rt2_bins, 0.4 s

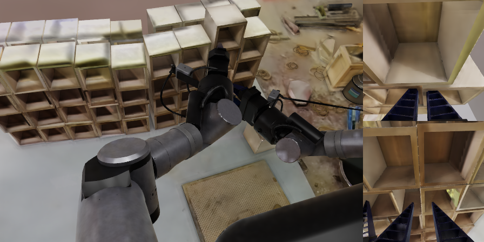R 570 -150 172, 97 25 -7, -7 0 -100, 35. L 613 -114 311, 93 -36 0, 0 0 100, 14. Camera 51 188 806, 55 -20 -81, -29 -96 4

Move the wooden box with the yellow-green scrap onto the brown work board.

0 159 137 128 128 128 128 175 128 128 128 128 128 128 255
